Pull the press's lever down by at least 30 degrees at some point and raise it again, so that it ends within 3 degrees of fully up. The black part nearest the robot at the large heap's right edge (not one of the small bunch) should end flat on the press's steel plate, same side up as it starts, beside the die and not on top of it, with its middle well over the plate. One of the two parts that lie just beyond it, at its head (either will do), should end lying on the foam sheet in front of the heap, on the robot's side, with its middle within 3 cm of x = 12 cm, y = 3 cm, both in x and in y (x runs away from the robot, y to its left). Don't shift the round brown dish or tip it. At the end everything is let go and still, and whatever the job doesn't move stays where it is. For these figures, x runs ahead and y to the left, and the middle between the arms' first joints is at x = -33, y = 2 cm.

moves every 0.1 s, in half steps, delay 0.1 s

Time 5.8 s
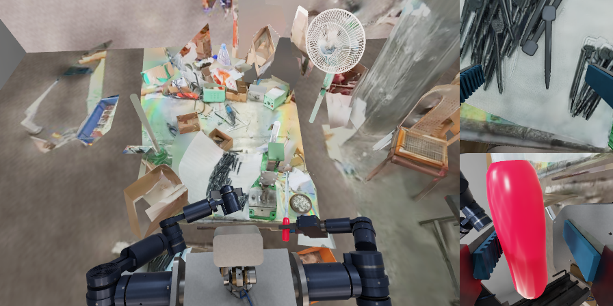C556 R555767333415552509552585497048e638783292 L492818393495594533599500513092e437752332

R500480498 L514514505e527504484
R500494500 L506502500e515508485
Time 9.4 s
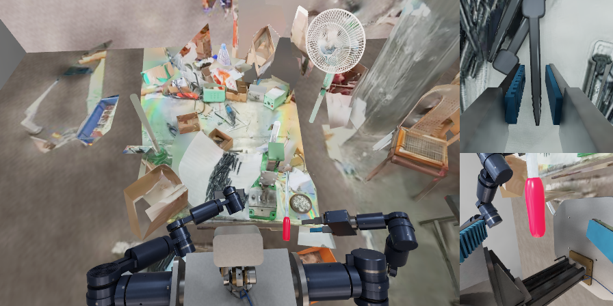C556 R576750331415553508553585494091e657771299 L495831399496594534600500509019e445751328

L500502500
L500504500
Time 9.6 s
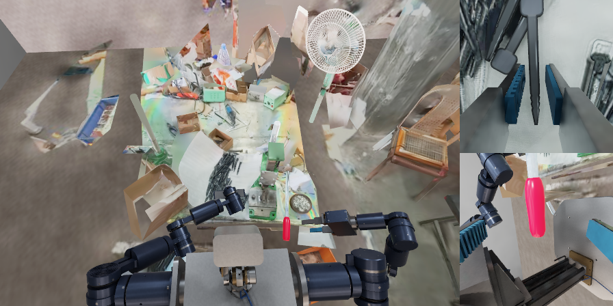C556 R576750331415553508553585494091e657771299 L495831399497594534600500509019e445751328

L500504500
L500500500
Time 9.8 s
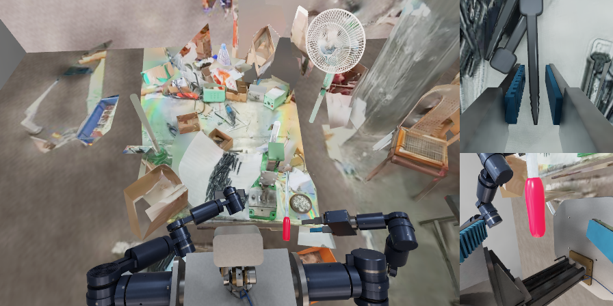C556 R576750331415553508553585494091e657771299 L495831399497594534600500509019e445751328

hold
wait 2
L500502500500500500488
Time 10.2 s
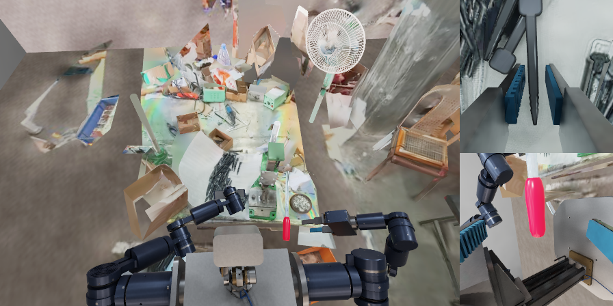C556 R576750331415553508553585494091e657771299 L495831399497594534600500509018e445751328

L500504500500500500488
hold
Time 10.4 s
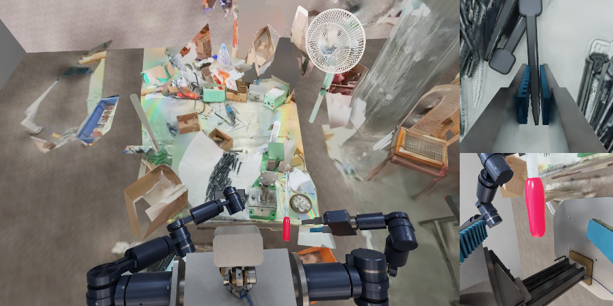C556 R576750331415553508553585494091e657771299 L495831399497594534600500509007e445751328

hold
hold
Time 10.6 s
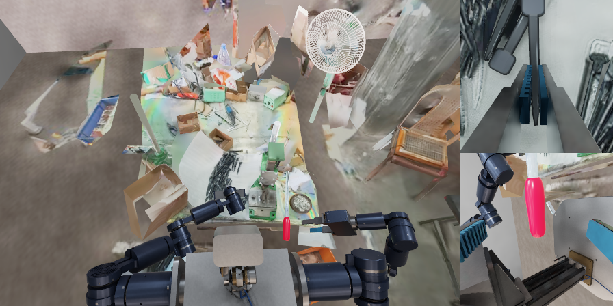C556 R576750331415553508553585494091e657771299 L495831399497594534600500509006e445751328

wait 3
L504498494
Re500500500 L504498494500500500507e500502500
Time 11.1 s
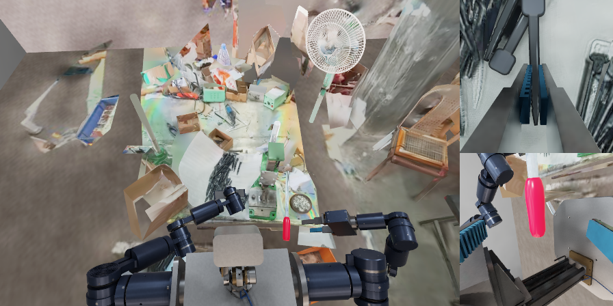C556 R576750331415553508553585494091e657771299 L495831399497594534600500509006e445751328

L507500490
L509480490
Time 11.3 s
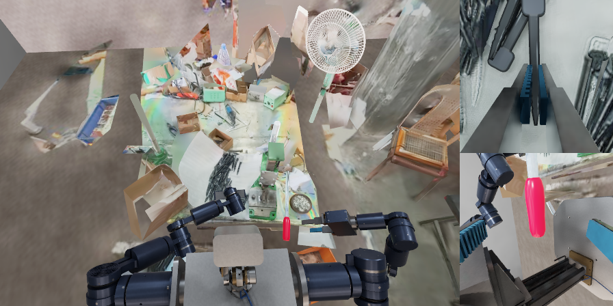C556 R576750331415553508553585494091e657771299 L496831398496594534600500509006e445752328

L508462492
L523434491500510494500
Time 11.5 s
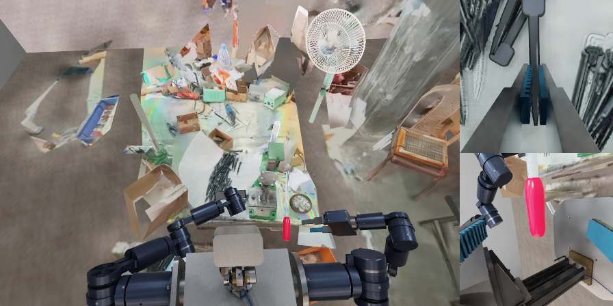C556 R576750331415553508553585494091e657771299 L496829397496594534600501510006e445752328

L539410490499522486500
L553424487499528482500
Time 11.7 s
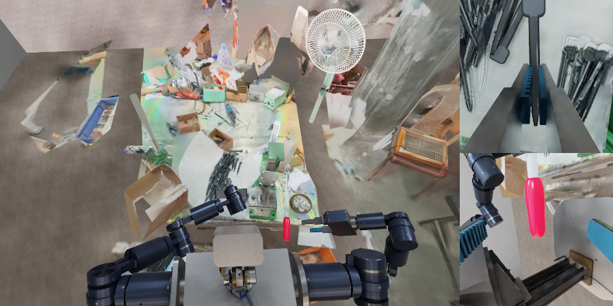C556 R576750331415553508553585494091e657771299 L500820396502594534600497503006e444752328

L563442486499530480500
L575474482497532480500
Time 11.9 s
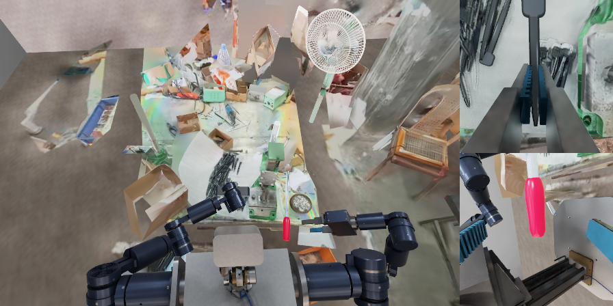C556 R576750331415553508553585494091e657771299 L506812395512594533599490492006e443752329

L581498481497532480500
L583508479499532480500
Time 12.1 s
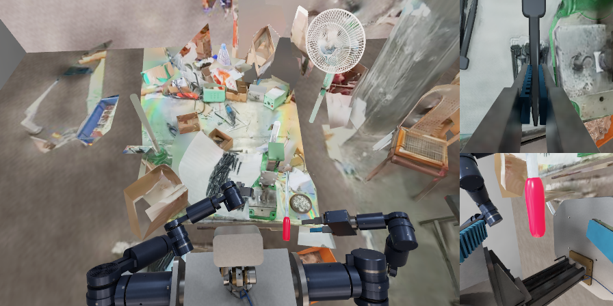C556 R576750331415553508553585494091e657771299 L514811393523593530596483480006e442752329

L587512477499532478500
L565510482499522484500
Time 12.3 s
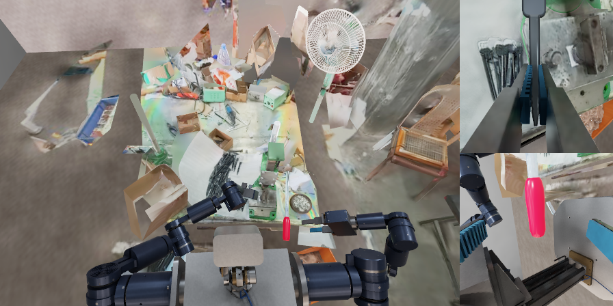C556 R576750331415553508553585494091e657771299 L523811391533590526591476468006e443752329

L541506488499514490500
L520504495498508496500
